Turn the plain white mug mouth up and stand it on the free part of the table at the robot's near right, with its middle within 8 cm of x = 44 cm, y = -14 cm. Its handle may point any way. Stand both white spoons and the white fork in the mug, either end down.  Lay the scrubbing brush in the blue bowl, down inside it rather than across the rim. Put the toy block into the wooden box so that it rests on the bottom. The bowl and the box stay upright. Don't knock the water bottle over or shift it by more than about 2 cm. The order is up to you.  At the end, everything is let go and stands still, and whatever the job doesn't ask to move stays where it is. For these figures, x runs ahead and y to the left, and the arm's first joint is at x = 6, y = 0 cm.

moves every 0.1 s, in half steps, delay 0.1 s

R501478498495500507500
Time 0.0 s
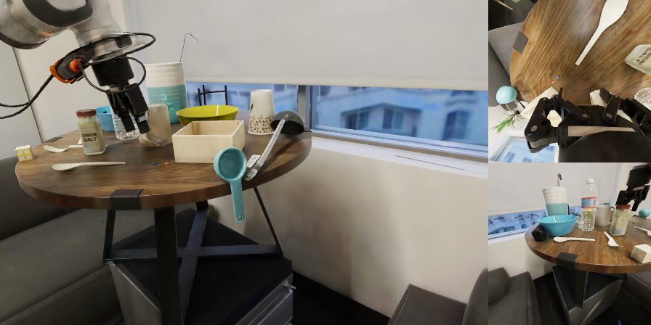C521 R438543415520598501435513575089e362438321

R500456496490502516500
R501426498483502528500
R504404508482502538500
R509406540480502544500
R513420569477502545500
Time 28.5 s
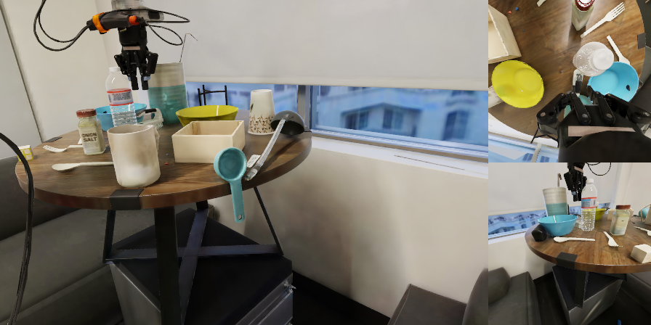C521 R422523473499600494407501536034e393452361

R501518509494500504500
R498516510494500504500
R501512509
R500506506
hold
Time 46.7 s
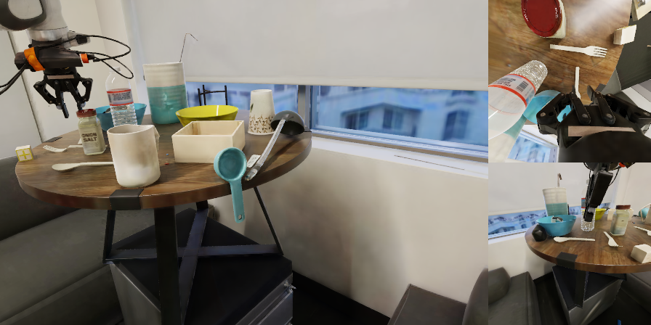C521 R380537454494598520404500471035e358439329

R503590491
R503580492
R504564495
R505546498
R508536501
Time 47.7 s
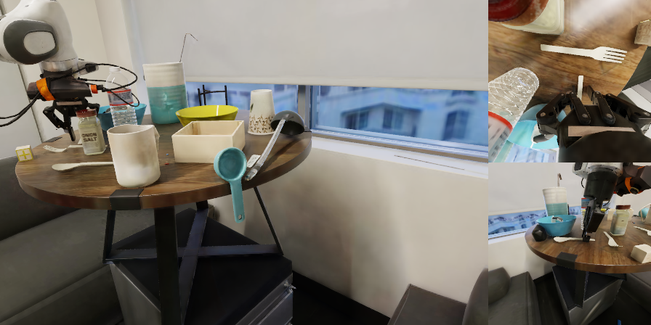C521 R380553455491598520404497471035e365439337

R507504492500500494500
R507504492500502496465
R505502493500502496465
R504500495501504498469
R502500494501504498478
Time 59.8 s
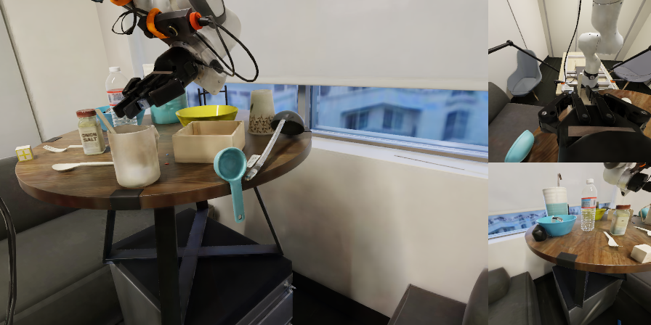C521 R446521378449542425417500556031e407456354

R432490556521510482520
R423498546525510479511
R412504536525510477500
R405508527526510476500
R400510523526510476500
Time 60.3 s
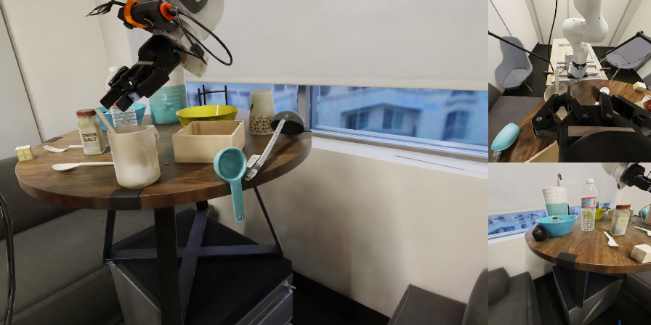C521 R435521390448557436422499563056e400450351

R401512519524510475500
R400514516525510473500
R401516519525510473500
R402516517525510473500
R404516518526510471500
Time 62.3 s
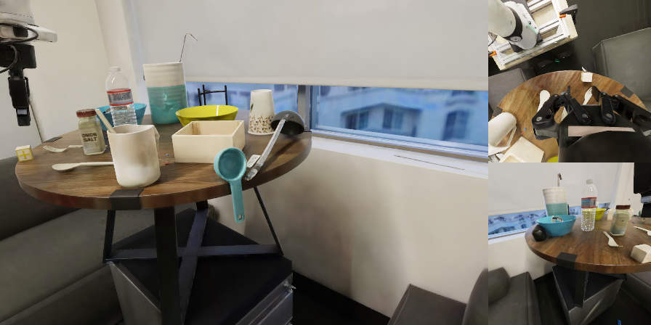C521 R372533417490599492445501583056e340444310

R466500511510500489500
R469498508510498491500
R474498507509498493500
R475496506507496492500
R475496506507496492500
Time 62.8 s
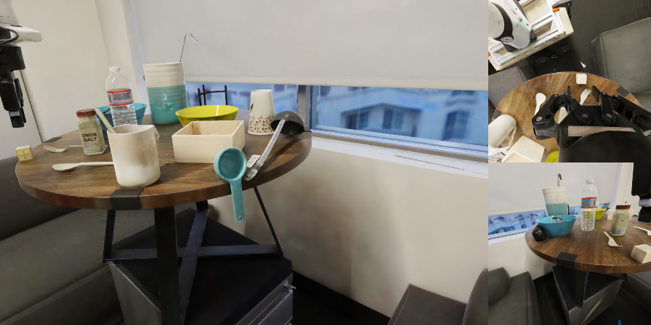C521 R367534419496600497447501585056e337445307

R474496507507496492500
R477496504507496494500
R482494502505496498500
R487494500504494500500
R491494501504494500500
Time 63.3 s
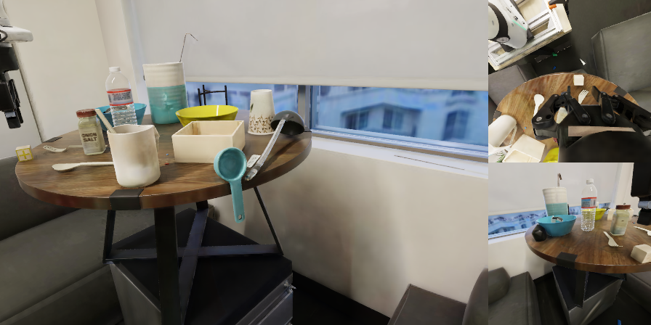C521 R365535420500600499448501586056e335446306

R491494501503494499500
R489494500503494499500
R492494499503494499500
R494494500
R498496499
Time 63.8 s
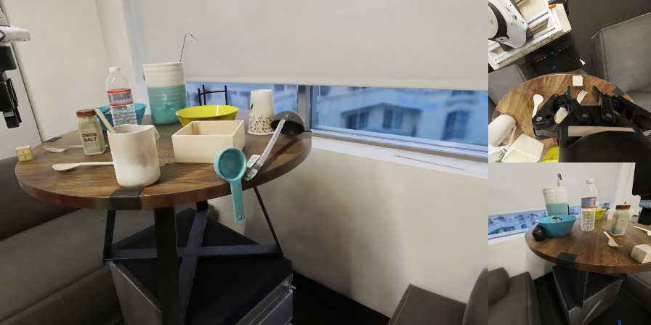C521 R364534420500600499448501585056e335447305

hold
hold
hold
hold
hold
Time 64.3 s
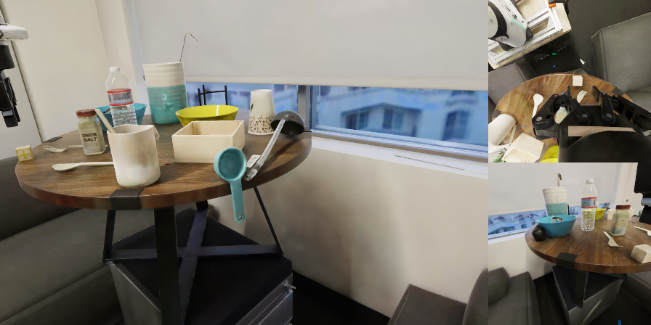C521 R364534420501600500447500585056e335447304

hold
hold
hold
R501528496
R503552492
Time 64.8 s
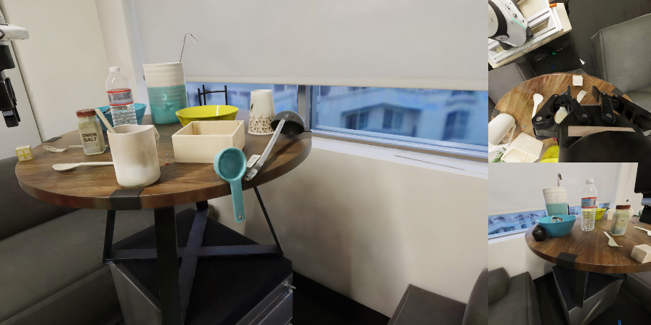C521 R364534420501600500446500584056e335447304

R501552492
R500558494
R496554499
R496552500
R495546502
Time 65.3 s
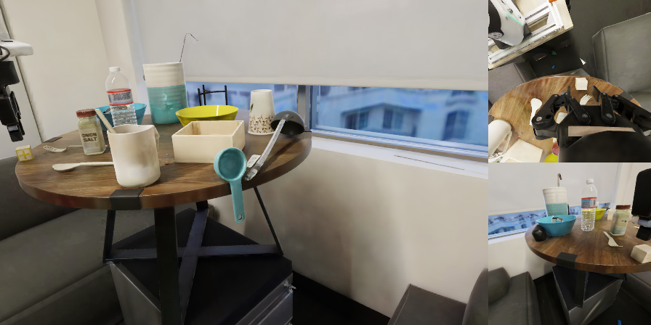C521 R365542418501600501446500584056e335447305

R494538504
R493532506
R493528506
R493524506
R493522508
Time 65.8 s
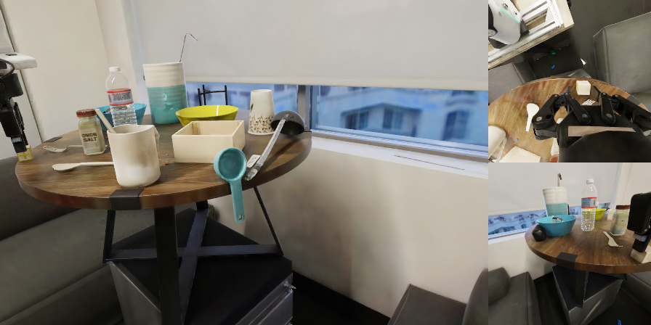C521 R365549418501600501446500584056e337446307

R494522511
R494524511
R494520511
R495514507
R495508507
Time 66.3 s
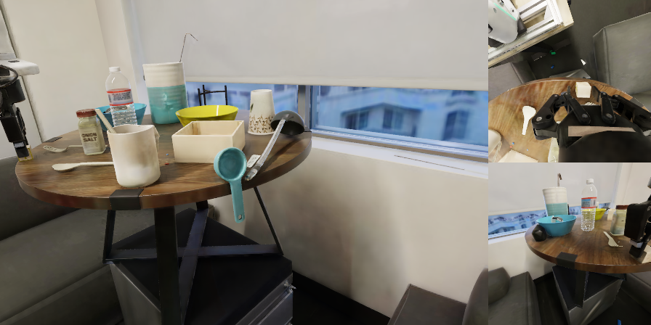C521 R365552419501600501445500584056e338445308

R498506506
R498504506
R498504506499502502460
R498504506499502502460
R500502504499502502460
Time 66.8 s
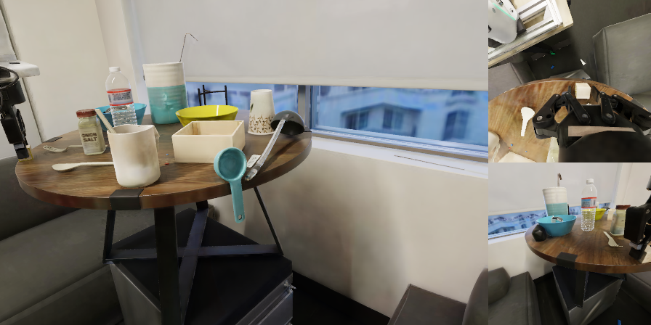C521 R364553419500600501445500584048e338444309

R500500504500502500460
R500498504500502500466
R499498504500500500470
R499498502500500500470
R499498502500500500470
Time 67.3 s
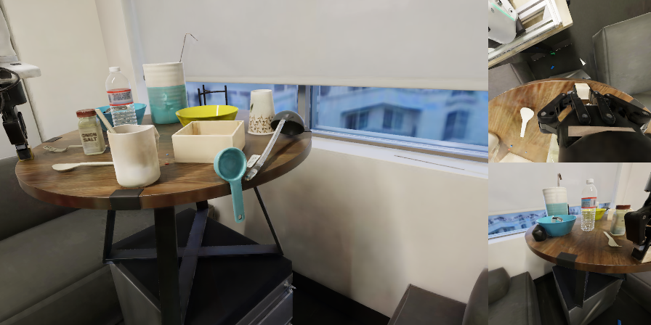C521 R364553420500600501446500584030e338444310

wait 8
R500470500
R501440498
R521404495
R543376488
R577374482
R602382478
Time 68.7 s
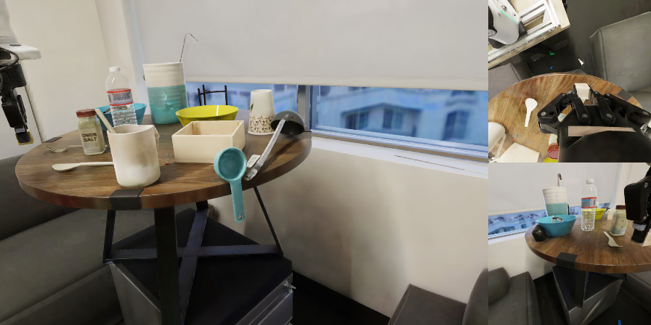C521 R367541422499600502447498585030e338445308

R620398476496496499490
R626408476494496498490
R615424476494494500490
R603440480494494500490
R592450483493492502490
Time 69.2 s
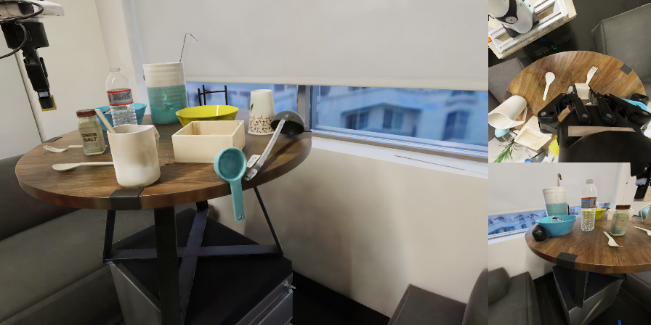C521 R388523420501600503449498586030e339444309

R562470487493492502490
R564474487493492502490
R571476486494492500490
R585474484494494500490
R566480484493494502490
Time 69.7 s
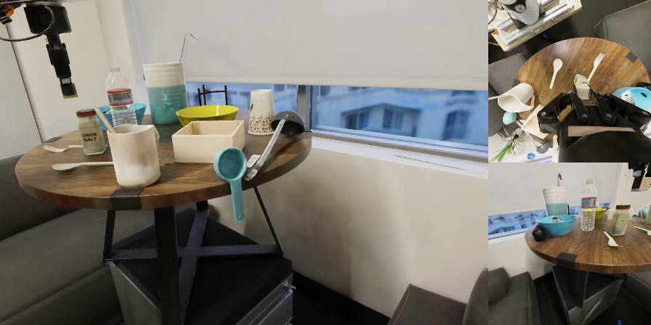C521 R402517420501600503448498586030e343442313

R569484485493494502490
R576488485493492502490
R589488484493492502490
R568492484495494502490
R571496486495494502490
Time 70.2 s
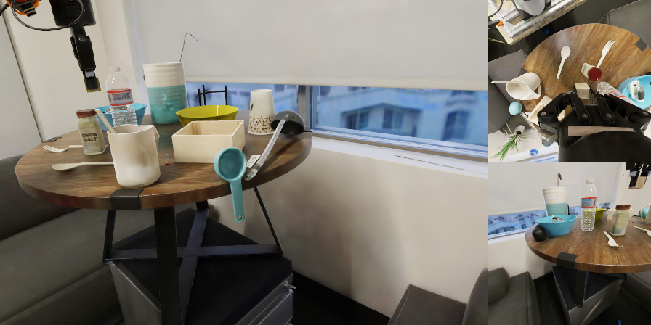C521 R416515419501600503449498586030e348440317

R577498488493492502490
R590498486494492500490
R570498490496492500490
R574502491496494500490
R580506491496494500490
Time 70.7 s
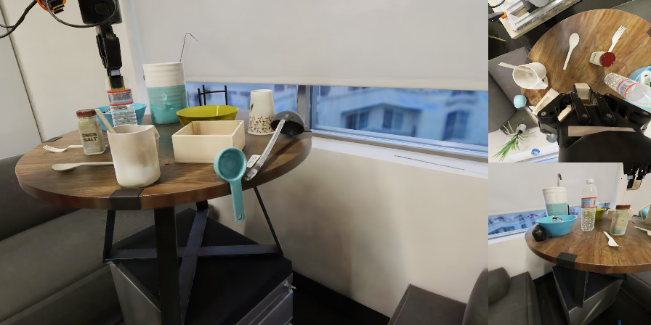C521 R430515417500600502449498586030e356439322

R591508491496492499490
R572508495496492499490
R576514496498492499490
R580520497499492497490
R591524495499494497490
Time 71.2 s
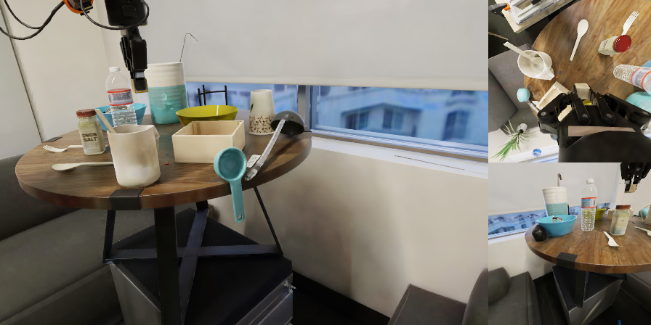C521 R443517416499600501449499586030e363438327

R572518495497494497490
R574524495496494499490
R578528497496492499490
R589534496499492497490
R570526496499492497490
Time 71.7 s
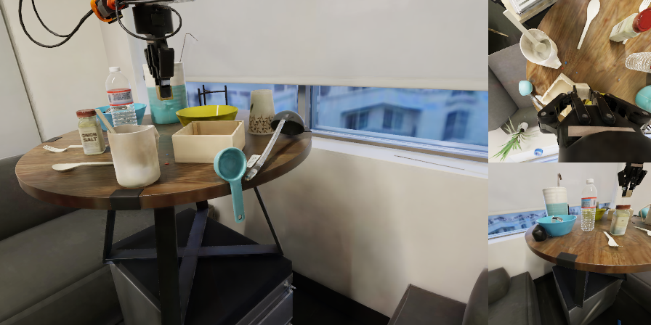C521 R456521416499600501449499586030e372438331

R572530495499492497490
R576532496497492497490
R585538495497492497490
R568530495497492497490
R561544497496492499490
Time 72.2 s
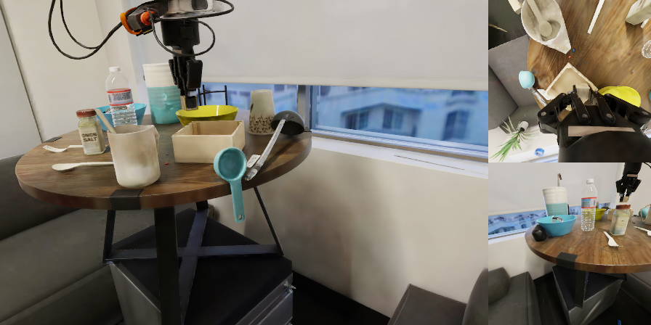C521 R468527415499600501449498586030e380440335

R556556497497492497490
R548552498497492497490
R536560496497492497490
R523560496497494497490
R514556497497494497490
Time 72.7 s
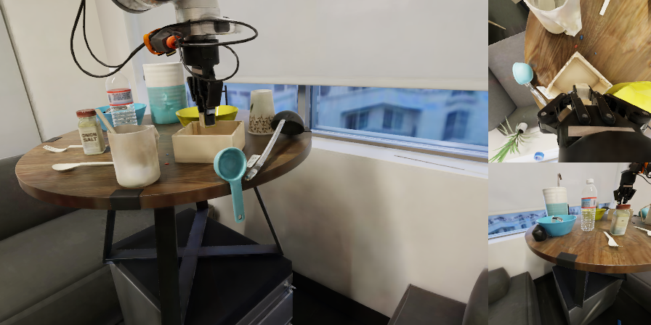C521 R478538415499600501449498586030e389442339

R507544494497492497490
R502538490497492497490
R500532489497492497490
R499530487498492495490
R499528487498492495490
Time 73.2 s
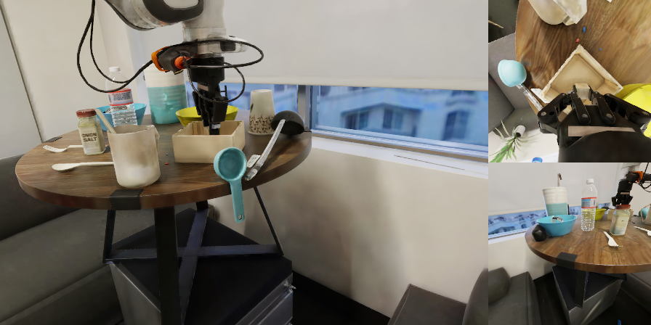C521 R479546416498600501449498586030e392444341

R499522487498492495490
R499520487497494497490
R499518487497494497490
R500520487497494497490
R500520489498492495490
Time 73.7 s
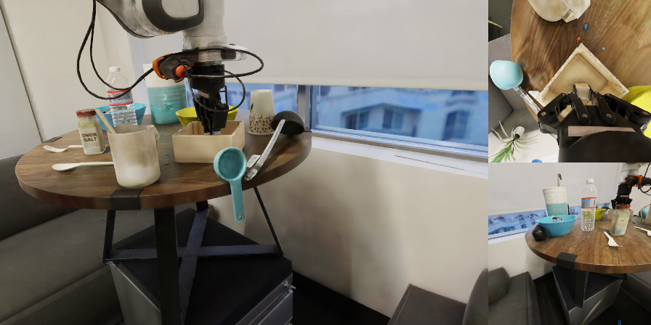C521 R479549416498600501449498586030e393444342

R498516489498492495490
R498510489498492495490
R498506489495492496516
R498504489495492496516
R498504489497494497516
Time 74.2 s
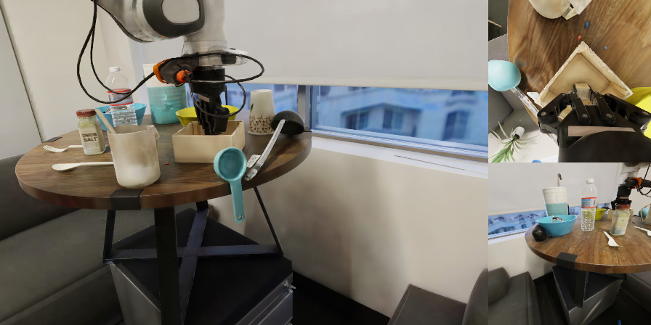C521 R479551416498600501449498586034e394445342

R495502490497494497509
R496502492
R495498496
R494496498
R496494499
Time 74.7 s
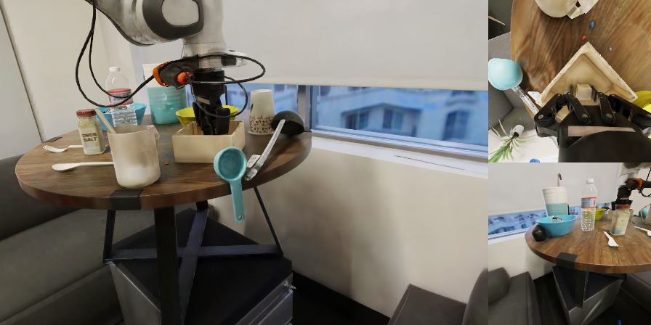C521 R479552415500600500446500584046e394445342

R497494497
R499494497
R499498497
hold
hold
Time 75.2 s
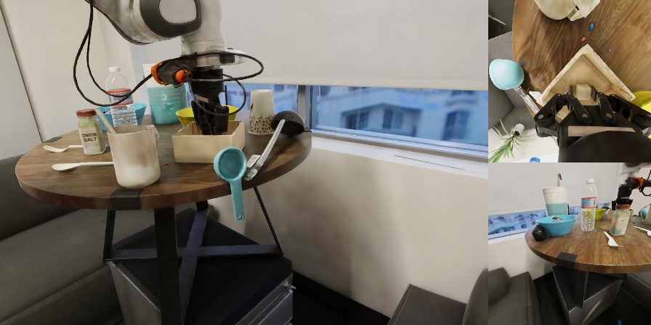C521 R479551414500600500446500584046e392444342

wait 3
R501470503
R501442503
R492402499499502502500
R479370494498504506500
R450380490496510511500
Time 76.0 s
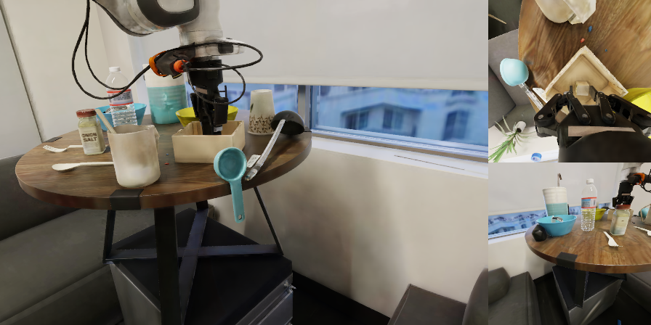C521 R479545414501600500446501584046e390443340

R428404488494516517500
R412432489492520521500
R402458489492522523500
R398472488492524523500
R394480487492526523500
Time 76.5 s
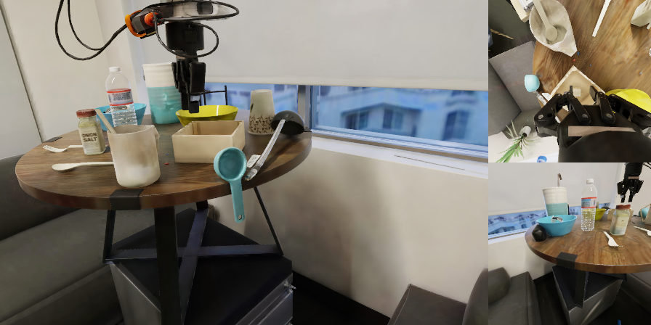C521 R468529411494600496452501587046e382440336

R389490483491526524500
R385496481491526524500
R384500481492526523500
R385510481494526523488
R387518482494526523488
